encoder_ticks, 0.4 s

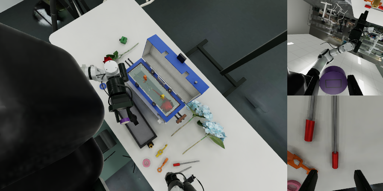R joints -1 -74 30 -92 -66 44 -63, 151 -465 54, -3 0 -100, -22 -98 0, 61. L joints -14 20 -23 -98 106 80 -13, 146 -45 266, -33 -94 2, 89 -31 -33, 45. Camera 202 -124 894, 12 18 -98, 82 -58 0
2037,1200,2391,999,1293,2549,1329,61,1889,2277,1790,930,3257,2960,1898,45

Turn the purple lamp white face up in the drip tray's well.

2037,1200,2391,999,1293,2549,1329,62,1997,2295,1936,920,3410,2946,1896,34
